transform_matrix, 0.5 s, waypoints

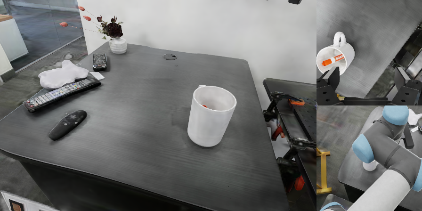R 360 25 301, 9 6 -99, -87 -49 -10, 68. Camera 503 454 347, 14 -76 -63, -98 -21 4
matrix: 0.493 -0.865 0.088 0.360 -0.870 -0.490 0.057 0.025 -0.006 -0.105 -0.994 0.301; gripper: 0.068

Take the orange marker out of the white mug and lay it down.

matrix: -0.370 -0.899 0.233 0.432 -0.867 0.424 0.261 0.113 -0.334 -0.106 -0.937 0.190; gripper: 0.022
